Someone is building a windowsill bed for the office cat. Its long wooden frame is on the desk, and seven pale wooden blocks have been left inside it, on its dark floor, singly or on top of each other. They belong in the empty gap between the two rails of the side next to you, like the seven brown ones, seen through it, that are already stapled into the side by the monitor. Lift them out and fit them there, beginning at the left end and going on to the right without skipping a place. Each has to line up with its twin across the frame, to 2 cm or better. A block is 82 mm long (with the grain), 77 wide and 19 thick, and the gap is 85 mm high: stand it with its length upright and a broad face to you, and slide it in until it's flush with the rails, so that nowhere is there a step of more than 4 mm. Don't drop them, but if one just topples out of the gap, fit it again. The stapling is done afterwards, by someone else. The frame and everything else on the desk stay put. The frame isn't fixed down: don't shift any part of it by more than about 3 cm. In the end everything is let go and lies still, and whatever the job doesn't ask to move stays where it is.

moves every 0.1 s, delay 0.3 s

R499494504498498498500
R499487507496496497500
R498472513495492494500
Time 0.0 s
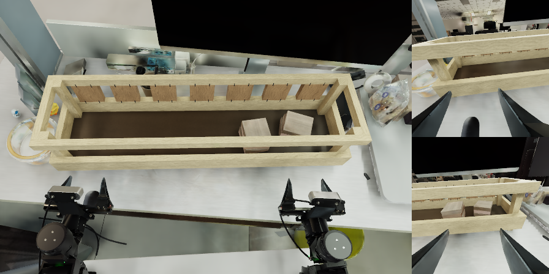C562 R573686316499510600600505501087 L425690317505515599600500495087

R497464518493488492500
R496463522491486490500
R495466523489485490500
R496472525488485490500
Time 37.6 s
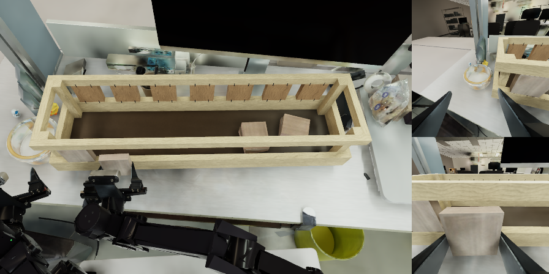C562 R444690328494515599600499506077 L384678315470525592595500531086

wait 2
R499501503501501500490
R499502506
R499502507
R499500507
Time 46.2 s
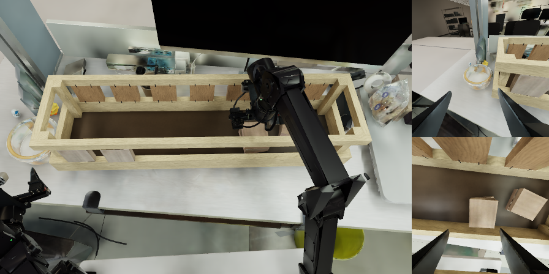C562 R541684356497599514599501514087 L384678315470525592595500531086

R502506496496499500500
R501507497
R502510497
R502511498
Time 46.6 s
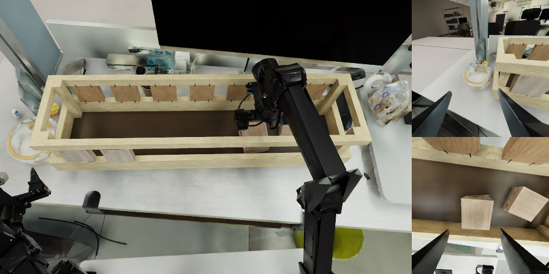C562 R545687356498600508599501516087 L384678315470525592595500531086

R501508498
R500503498
R500499499
R500498498
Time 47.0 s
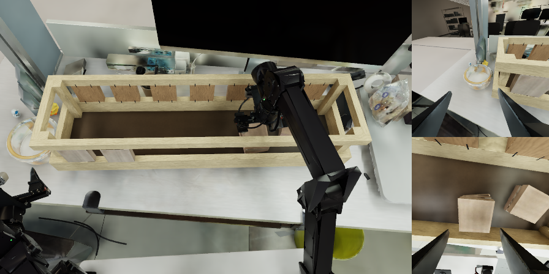C562 R545691355498600506599501516087 L384678315470525592595500531086

R500498498
R500499498
R500499498
R501499498
R501499498
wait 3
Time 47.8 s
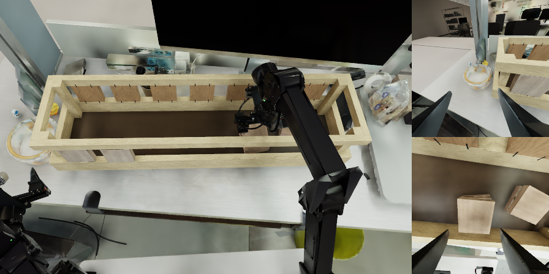C562 R545691355498600506599501516087 L384678315470525592595500531086

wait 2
R499506501496503499500
R498512502493506499500
R498522501491508498500
R499526500491508498500
R500523500495505499500
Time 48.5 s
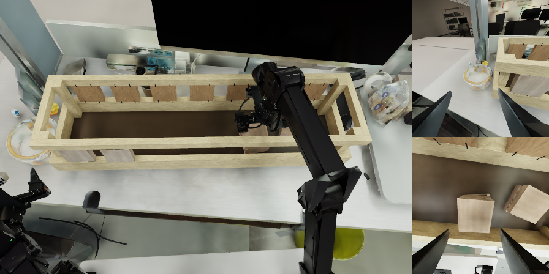C562 R545691356498600504599501515087 L384678315470525592595500531086

R500520501498503500500
R499514502
R499508503
R499503503
